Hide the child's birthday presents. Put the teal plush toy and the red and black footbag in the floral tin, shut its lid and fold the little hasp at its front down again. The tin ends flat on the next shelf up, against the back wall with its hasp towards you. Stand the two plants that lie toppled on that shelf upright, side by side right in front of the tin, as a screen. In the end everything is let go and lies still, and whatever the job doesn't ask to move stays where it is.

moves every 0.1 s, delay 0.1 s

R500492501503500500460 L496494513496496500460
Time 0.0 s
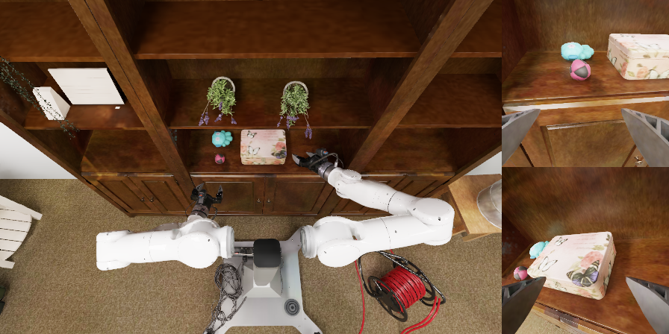C561 R557768413450545574586537536087e634687306 L449796384514536592599496487086e393709287

R500485502505499500460 L492489526493491500460
R499484502505498501468 L494480534494491500467
R500484500505499500487 L494477529494491499486
R501484499506500499500 L494471528495492499500
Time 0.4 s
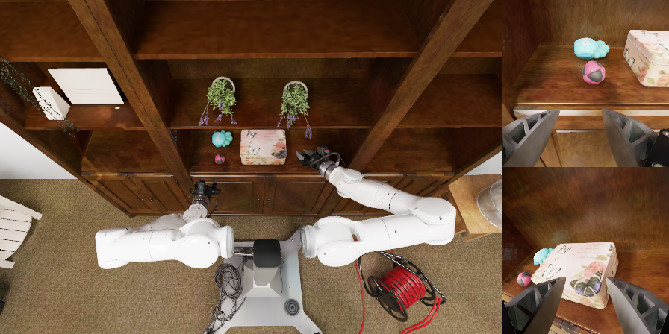C561 R557762414448539576585535540043e634684306 L445793393503547588600495499043e393709289

R500484497506499499500 L495470527495492499500
R500492497503499500500 L497479518498495500500e502513495
R500491497503499499500 L499475513499496499500
R500487496504499499500 L496471511496494499500
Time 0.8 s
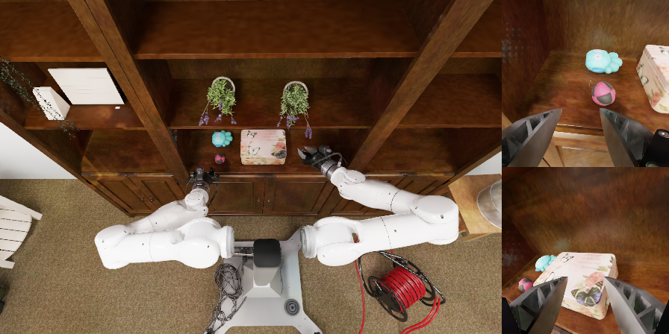C561 R558756414448534579585531542041e633679305 L442784401495553585599494510040e393711289

R500484495505498499500 L497461516497494499500
R500491496503499499500 L499473510499496498500
R500491496503499499500 L499472507500497498500e499491505
R500486495504499498500 L498469505499496499500
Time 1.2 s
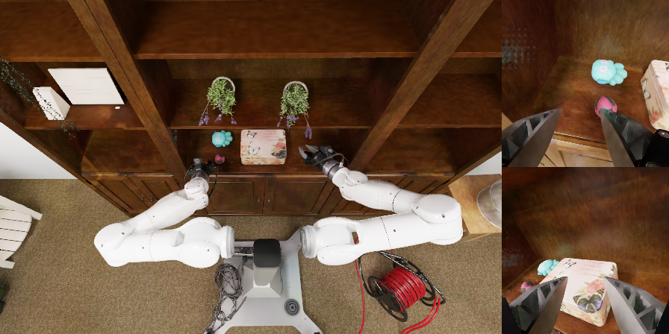C561 R558750413447530580585527546041e631674304 L441773405490557582598492518040e393711290

R501484494505499498500 L498459508500496499500
R500491495503499499500 L500474504e499491505
R500492495503499498500 L500472504500498499500e499489505
R500486495504499498500 L500468502499497498500
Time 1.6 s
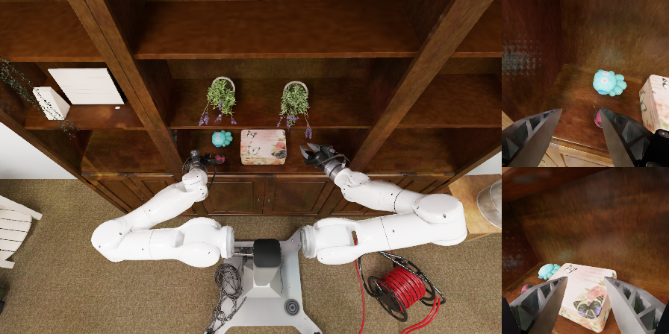C561 R559745411447526581585523548041e629669302 L440761406487559580597491523040e392706293

R500484494505499498500 L499459504501497499500
R500491495503500499500 L499473503
R500491495503499498500 L500473502501497499500
R501486496504499498500 L501469500500497498500e503468504
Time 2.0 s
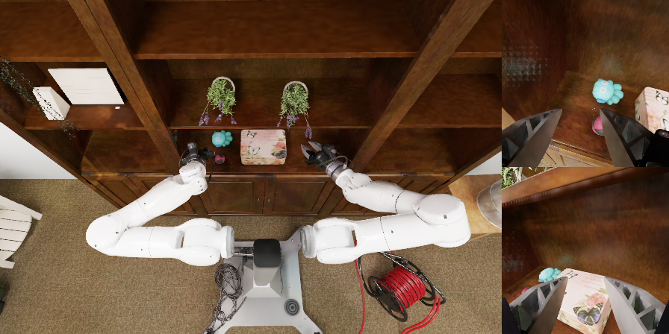C561 R559740409447522582585518550041e627665300 L439749407485560579596489527040e392698294

R501484495505499497500 L501460502501497499500
R500491496503499498500 L500473501
R501491496503499498500 L500472502502498499500e502491500
R502486496504499498500 L501468500501497498500e503488499
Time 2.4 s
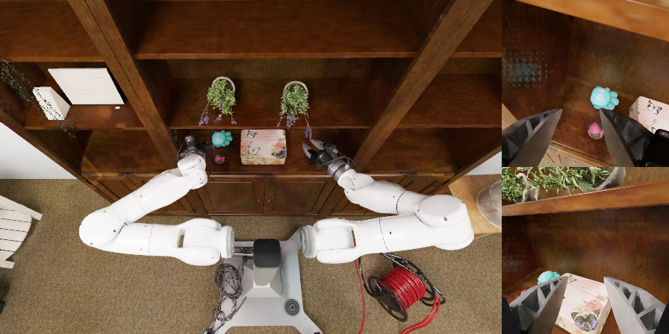C561 R560734408447519582585512552041e625661297 L440737407484560578594486530040e394687295

R501484496505499498500 L501459501502497498500
R500490497503500499500 L500472501
R500490497503500498500 L501473501502498499500
R502486498504499497500 L502469499502496498500e508474497
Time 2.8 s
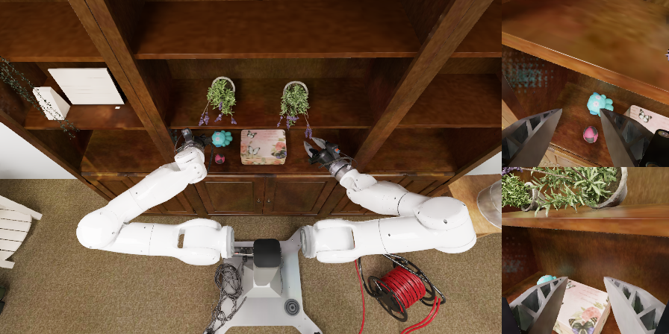C561 R560729407447516583584507553041e623658295 L441726406483560578593483533040e395682295

R502483498504499497500 L502459501503496498500e509472496
R501489499503500498500 L501473501
R501489500503500499500e501501492 L502473502502498499500
R502487501504499498500e501502490 L504469500502496498500
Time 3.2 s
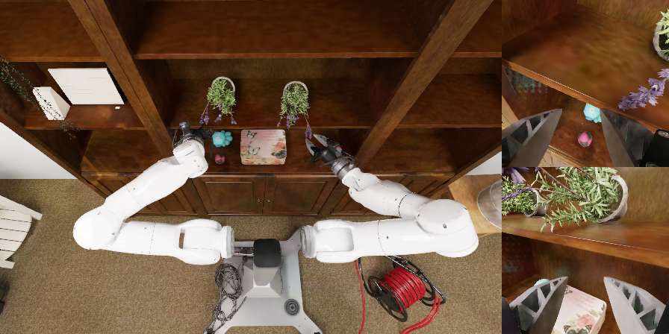C561 R561723407447513584584501554041e620655292 L442714406481559579591480537040e398673294

R502484502505499497500 L505460501504496498500
R502490501503500498500 L503473501503498499500
R502489503503500498500 L504474502503497498500
R502486506503500498500 L506469502502495497500
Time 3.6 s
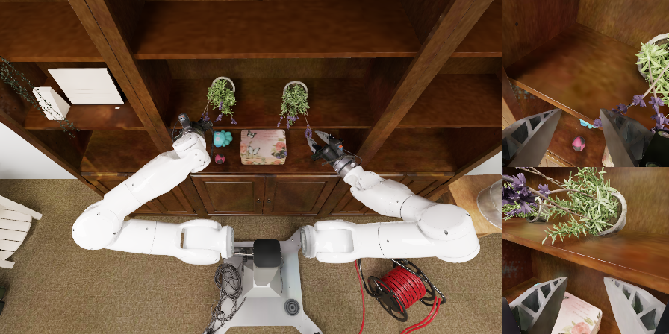C561 R562718407446510584584495554041e620655289 L444702406479557580589477540040e401666294

R503483507504500498500 L508461503504495498500
R502489505503499498500e502504496 L505474502503497499500e507491507
R502491506503499498500e504505498 L508477504503496498500e508490510
R502489509503500499500 L512472507503494497500
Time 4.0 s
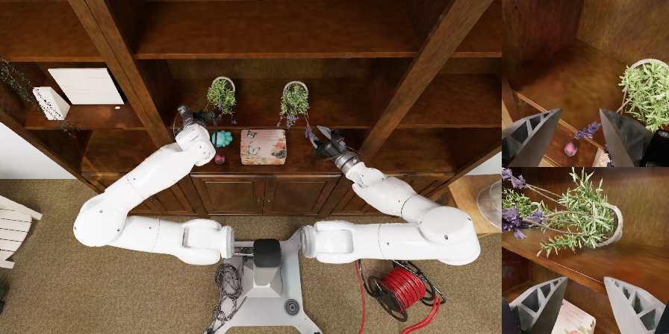C561 R563713410446507584583491554041e620655287 L446690407475554580585472545040e406659295

R502487511503500498500 L514464508505494497500
R502491508 L510477505503496497500
R503492510502500499500 L514482509504494497500
R502491513 L519480515505491497500
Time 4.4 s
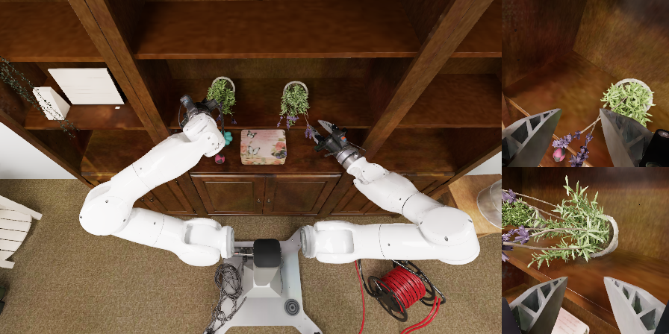C561 R563708413446505584583487554041e621656288 L451679410471551581580467550040e411653301

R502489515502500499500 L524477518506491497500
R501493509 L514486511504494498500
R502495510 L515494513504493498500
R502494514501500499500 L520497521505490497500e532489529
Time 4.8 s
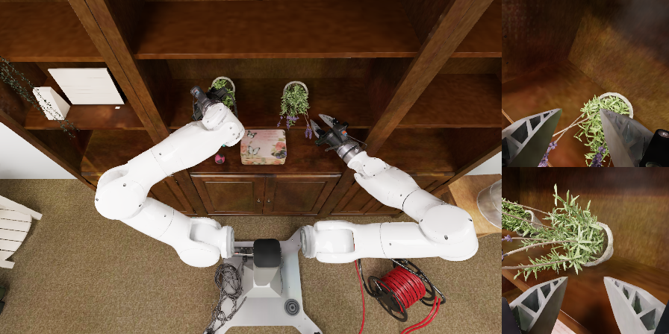C561 R564705418446504584583485554041e622658290 L458673416463546581572460556040e422645309

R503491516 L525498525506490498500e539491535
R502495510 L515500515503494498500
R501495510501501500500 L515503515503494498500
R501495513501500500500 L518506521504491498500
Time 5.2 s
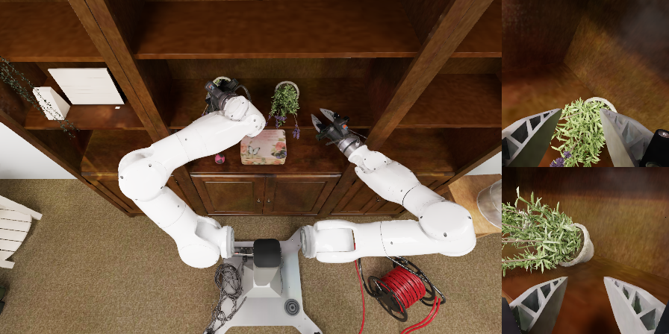C561 R565702423446503584583483554041e624659293 L465672424455542579564454561040e435642320

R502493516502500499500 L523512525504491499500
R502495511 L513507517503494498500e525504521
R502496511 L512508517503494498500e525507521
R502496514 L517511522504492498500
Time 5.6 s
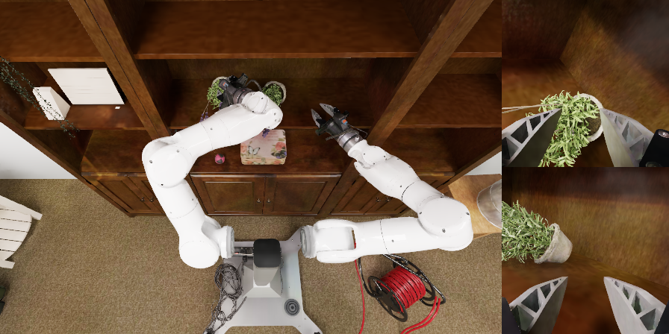C561 R565700428446502584583482553041e625661297 L473676433448539576556449565040e449642329

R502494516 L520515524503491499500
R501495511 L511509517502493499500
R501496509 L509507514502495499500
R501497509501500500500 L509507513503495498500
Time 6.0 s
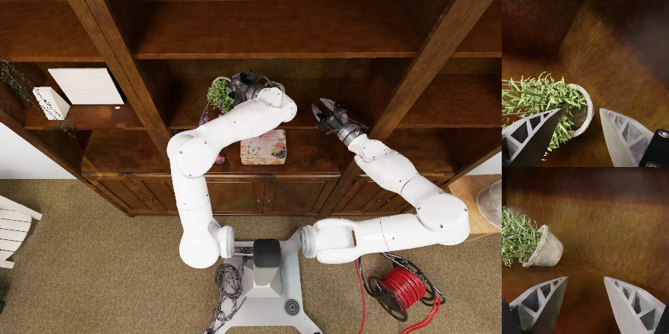C561 R565699433446502584583482553041e626663300 L479680441441537572549446568040e462645337

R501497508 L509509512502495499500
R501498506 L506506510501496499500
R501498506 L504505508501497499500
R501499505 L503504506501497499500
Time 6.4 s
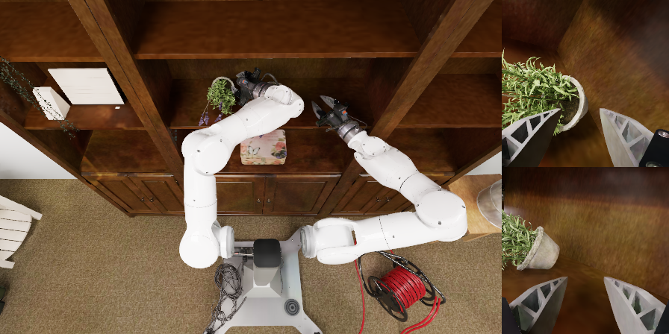C561 R566698436446501584583481553041e626663302 L483683446438536569544443569040e471649341

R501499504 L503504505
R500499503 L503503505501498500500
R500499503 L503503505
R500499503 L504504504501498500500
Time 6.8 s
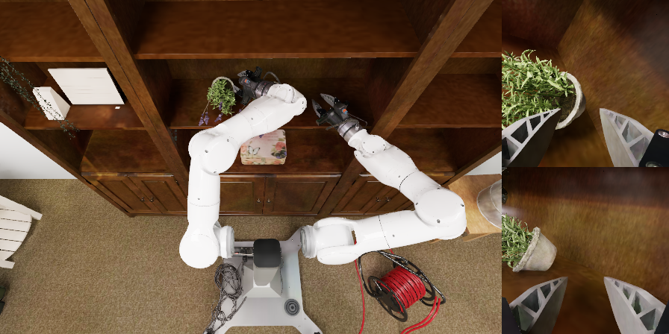C561 R566697438446501584583481553041e626663304 L484684448436535568542442570040e474651342

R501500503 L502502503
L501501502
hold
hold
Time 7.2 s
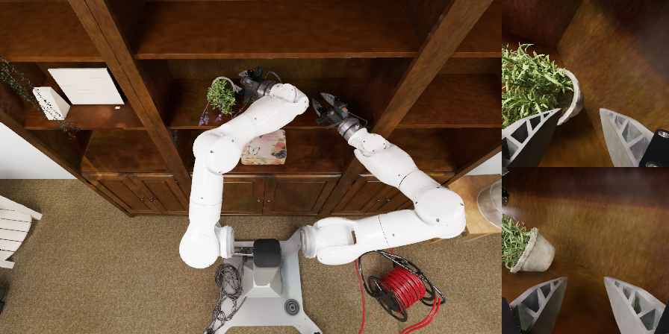C561 R566697438446501584583481553041e625663304 L485685449435535567541441570040e477653343

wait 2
R485502498501506503500 L494503503499500497500
R471503497501512506500 L489505506498501495500
R465505493500507505500 L489504506499501495500
R467503494500507505500 L491505506499501495500e480505508
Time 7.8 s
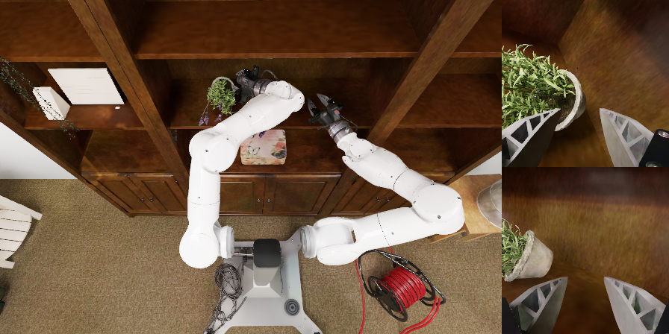C561 R560698438456498590589485543041e624662307 L482686450437538567539440570040e473653344

R467503496501511506500 L490506507498502494500e478508510
R466503493501508504500 L491506506498501494500
R467503494501508505500 L495503506500501497500
R466502496501511506500 L495504506
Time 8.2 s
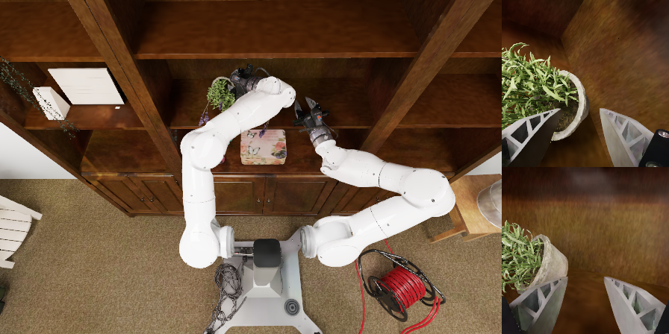C561 R549699437470494595595492529041e617657318 L478688453440544567535439571040e466655346

R466504494500507504500 L494503505500500499500
R468501497501506504500e472500536 L495503506
R473502502501509505500e471505538 L495503506
R476499501501505504500 L496503505
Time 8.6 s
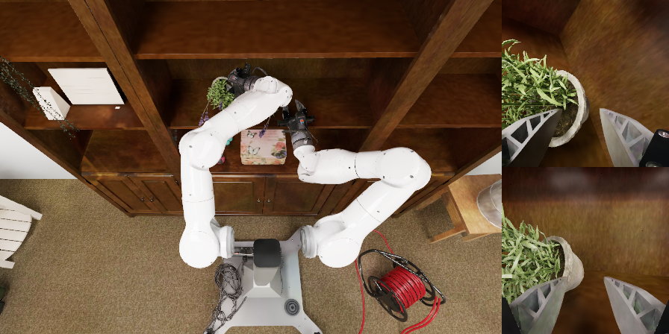C561 R538701436485493599599498515041e604654332 L476690455441544567535439571040e464656348

R487496508 L496502505e494507505
R498497514 L495502506e494507506
R499498515e504511508 L496504504
R499499508e506511506 L498501502
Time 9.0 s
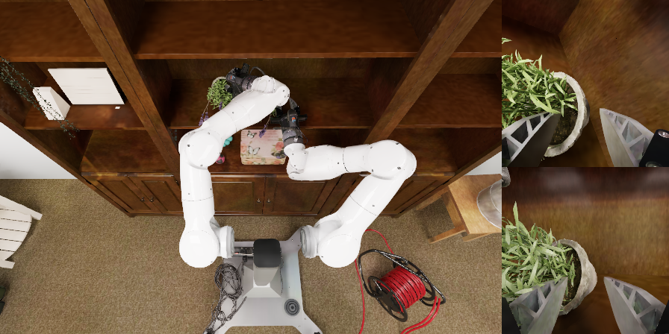C561 R533700439487492599599501513041e599656339 L474691457441544567535439571040e463658349

R500498507 L498500503
R499498507 L498501503
R500499508 L498501503
R499499507 L498501503
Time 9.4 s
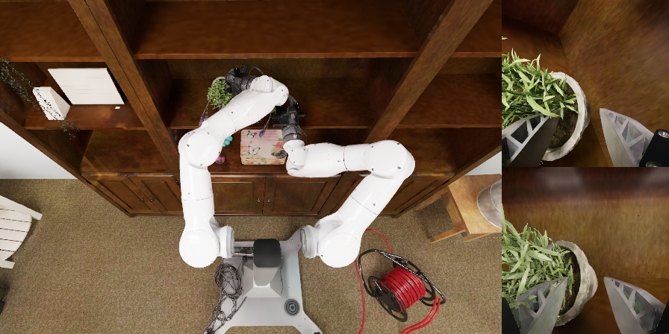C561 R533700442488491599599501513041e600659340 L473692458441545567535439571040e463659350

R498499507e502507505 L498501503
R498499507e503508505 L497500503
R500498505 L498500502
R500498502
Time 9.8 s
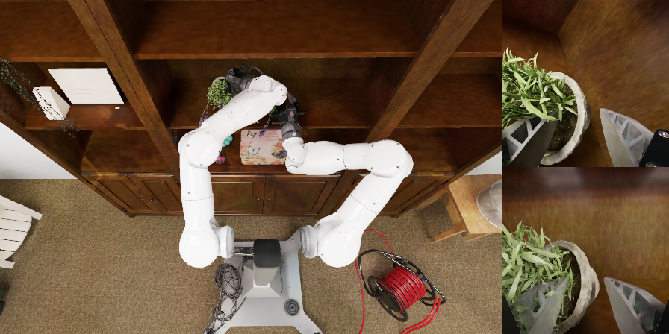C561 R532700445488492599599501513041e601661342 L473692459441545567535439571040e462659350

hold
hold
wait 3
R500500500500500500460 L499499500500500500460
R500500500500500500460 L500499500500500500460
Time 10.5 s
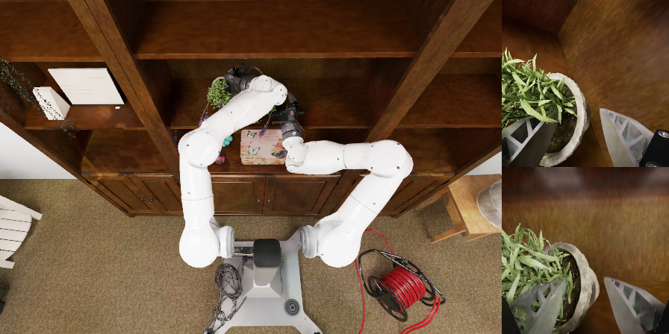C561 R532700445487492599599501513033e601661342 L472692459441544568535439571033e462659350

R500500500500500500475 L500500500500500500475
R501501500500501500486 L500500500500500500489
R500501500500501500486 L500500500500500500489
R500501500500500500486 L500500500500500500489
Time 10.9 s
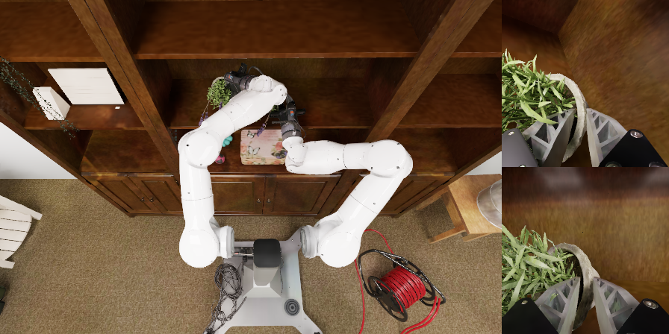C561 R532699445488491599599501512015e601661342 L472692459441544567535439571012e462659350

hold
hold
hold
hold
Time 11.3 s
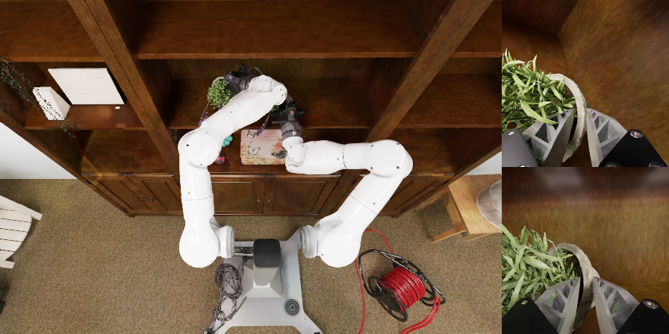C561 R532699445488491599599501512015e601661342 L472692459441544567535439571012e462659350

R507493500498502503490 L499493504497505503490
R513486499496503505490 L498487507495509506490
R519488499495505508490 L496489509494512508490
R520491498494505509490 L497495510493514509490
R521493498494505510490 L496501509492514510490
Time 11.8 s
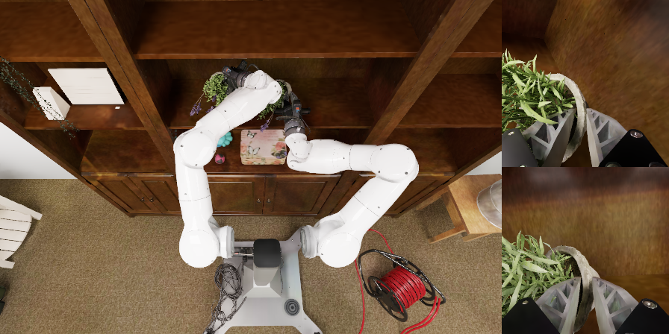C561 R539698445494499600599509506014e605661338 L471690462447545572550449570012e458659349

R522492498494506510490 L496500508493514510490
R521493498494505510490 L496499507493514510490
R521492499494505510490 L494499507493514510490e481504499
R522493499494506510490 L494499506493514510490e481504499
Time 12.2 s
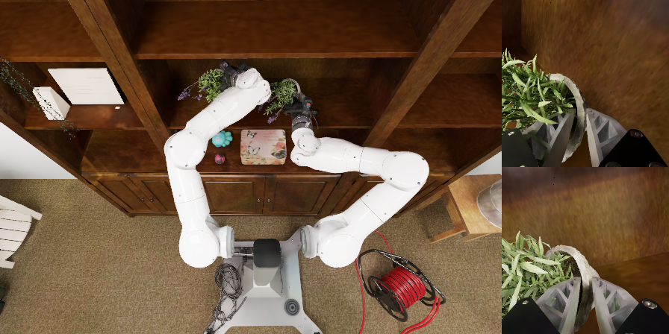C561 R548698445502510599597523496014e612663333 L469690465456547576571466562012e451658348

R522492499494506510490 L495501504492514510490
R523493498494506510490 L495500502492514510490
R523493498494506510490 L493499501493514510490
R523494498494506510490 L491500499493513510490
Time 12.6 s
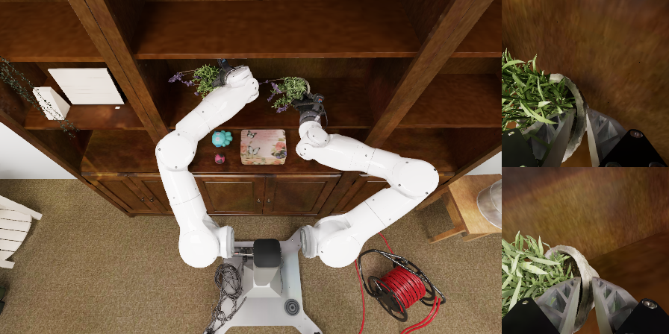C561 R558698444508522597592535484014e617665329 L467691467465551579586484548012e444659346

R524494499494506510490 L492501498493514510490
R524494499494507510490 L492500497493514510490
R524494498494507510490 L490501495493513510490
R523495497494506510490 L490501493493514510490e484501493
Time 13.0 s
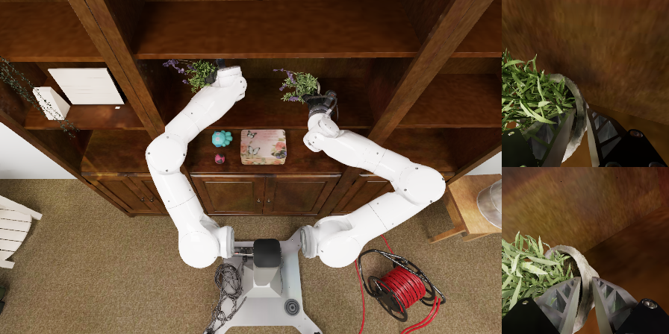C561 R567698444513534593585545471014e620668325 L464693466474556579595502530012e438658343

R524495498494506510490 L490501492493514510490e484502493
R523495498494506509490 L490501490493514510490
R523495497493507509490 L491501489493514510490
R523495497493507510490 L488502488492513510490
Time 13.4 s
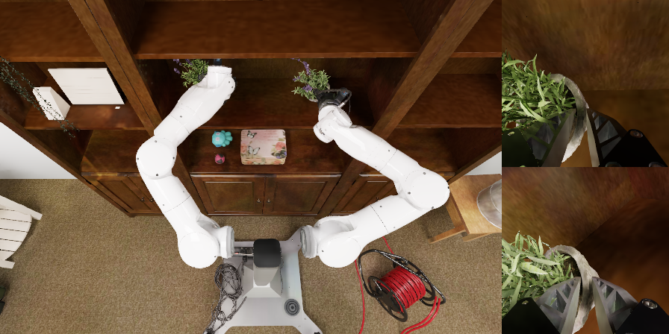C561 R576698442516547587575552459014e623669323 L461694462482562576598519507012e432658340

R524496498494506510490 L488503487492513510490
R524496498494506510490 L487502486493514510490
R523496497494507510490 L487501485493514510490e497483481
R523497497494507510490 L488503484493514510490e509469474
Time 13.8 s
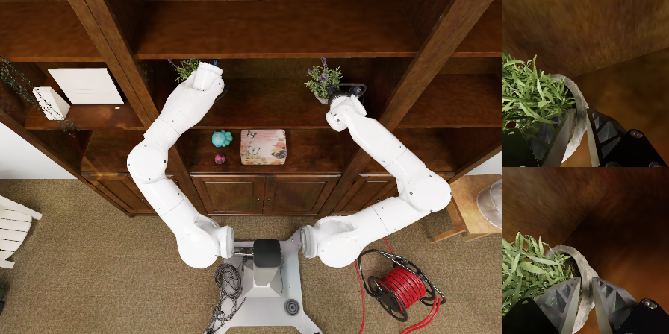C561 R586699441516559579563556446014e624670322 L456696456489569571593532483012e427658336

R522498498494506509490e503509503 L482502484494512511490
R515497499497504506490e503511505 L484504491496506507490
R511497499498503505490 L489503492496505505490e507489491
R510498499497503505490 L492503491496507505490e509487490
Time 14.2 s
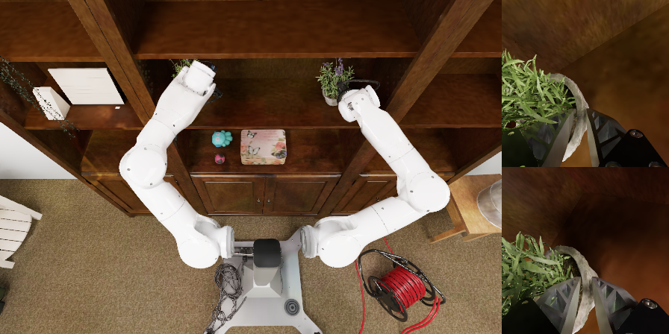C561 R593700440515567573553557437014e624673323 L453698451492574567585540466012e429650329

R511498499497503505490 L489501493497505506490
R509499499498502504490 L491502494498504505490
R506499499499502503490e501507504 L496500496498504503490
R504500500e502509504 L496500498499503502490e512488492
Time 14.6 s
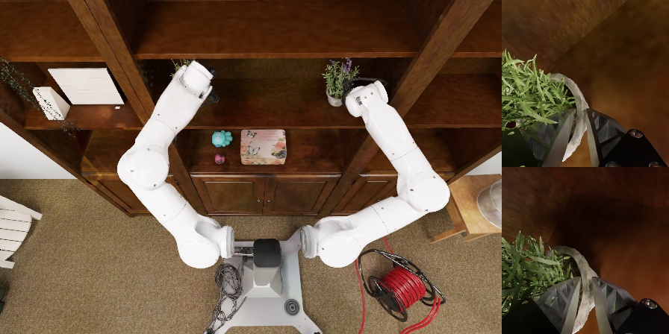C561 R596700440513570570547557433014e625673323 L450700447492577563579544457012e431647326

R503501500 L495502499500502501490e515486491
R503503499 L493504497499501502490
R502504499 L493506497499501502490
R501503499 L498503498
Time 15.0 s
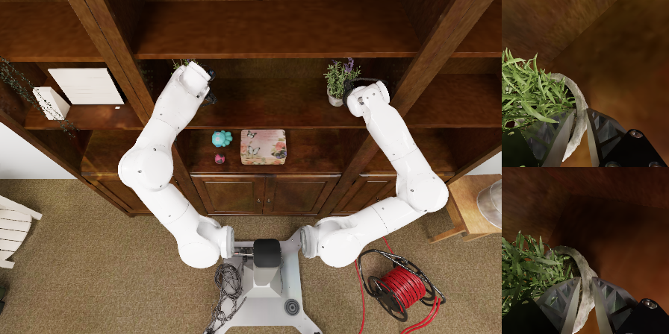C561 R597701440513570570546558433014e625675324 L449700447493577563576545454012e435643324

R501503499 L498502498e507495498
R501503499 L499502499e508496499
R501503499 L498503499
R501503499 L498502499
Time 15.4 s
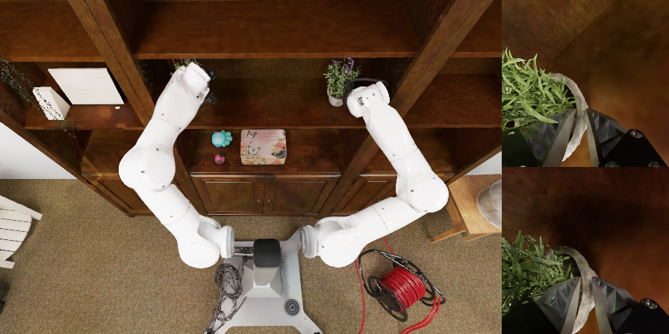C561 R597701440513570570546558433014e625676324 L449701446493577563576545453012e436642323

R501503499 L498502499
R501502499 L499502499
R501502499 L499502499
R501503500
R501502500499500500525 L499501500499500500527
R501502499499500500525 L500501500499500500527
R501501499499500500519 L500500501500500500520
R500498500 L501497501
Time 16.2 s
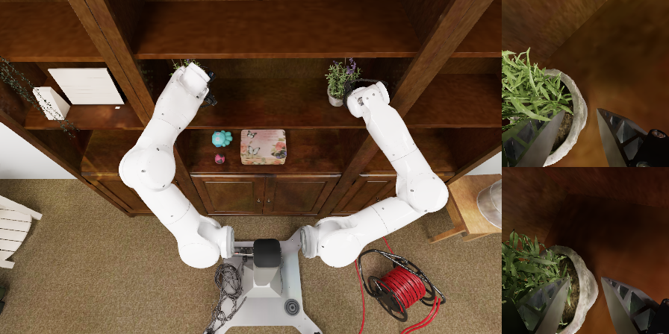C561 R598702440513571569546557432037e625676324 L448702446493578562576544453035e436642323

R500498501 L501496501
R499498501 L501497501
L501498501
R496488486 L502487489
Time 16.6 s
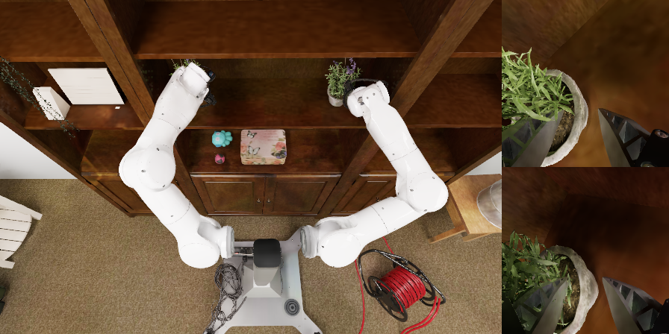C561 R598702440513571569546557432038e625676323 L448702446493578562576545453037e436642322

R492478472501499499500 L503476478
R486489470502496498500 L502484472501500498500e502485469
R483509471502493496500 L500501470501500496500e498488466
R483517471501492495500 L496510468500499496500
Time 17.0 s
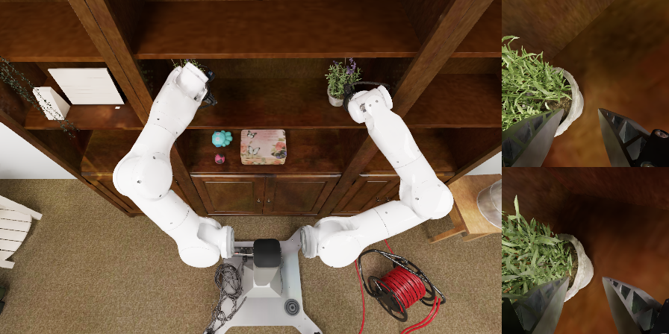C561 R594698430512570571550557435038e628677319 L450695438495577563577543453037e436639314

R487511480501494497500 L498508478500499497500
R487512481501494497500 L500509478500500496500
R485515477502492495500 L500511473501501495500e495497470
R482517474502491495500 L499512469501500494500e496497466
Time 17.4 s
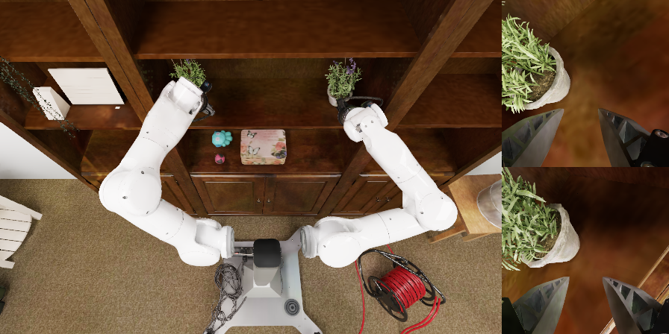C561 R589703420509568573559555441038e632683313 L450698427499577564580539454037e432638304

R487512482501494497500 L497510477500499497500
R486514485501493496500 L497512478500500497500
R483520483501490495500 L499515474500502495500
R481526480501488495500 L499517470500502494500
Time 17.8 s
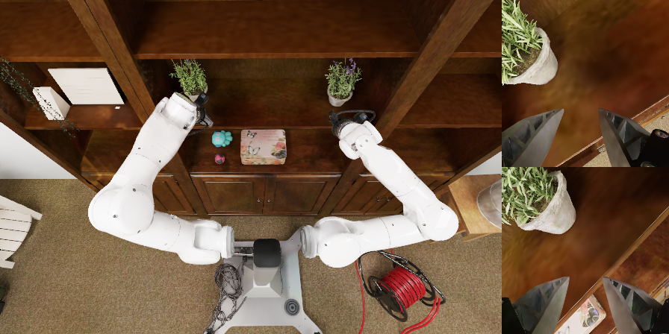C561 R583709412505566575568553449038e634689308 L450702417504576565582535454037e429638292

R488518487500493497500 L499512480500501496500e494504479
R488521494500493497500 L499516483501502497500e493506483
R485528499500490496500 L497523480501502496500
R483536498499488496500 L497529477500503495500
